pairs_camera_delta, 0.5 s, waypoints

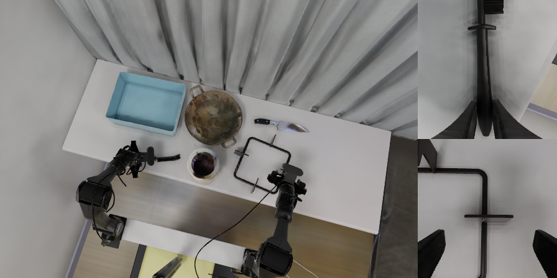R 329 162 1390, 22 -27 94, 92 38 -11, 91. L -320 95 1500, -1 10 99, 8 99 -10, 15. Camera 1484, 0 -27 -96

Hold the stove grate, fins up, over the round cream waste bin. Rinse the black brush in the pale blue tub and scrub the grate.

R: position x=+0 y=+0 z=+0 rotation rx=-0.1 ry=+0.0 rz=+0.0 grip=-1 | L: position x=+0 y=+3 z=-2 rotation rx=-0.5 ry=+0.1 rz=+0.0 grip=+23
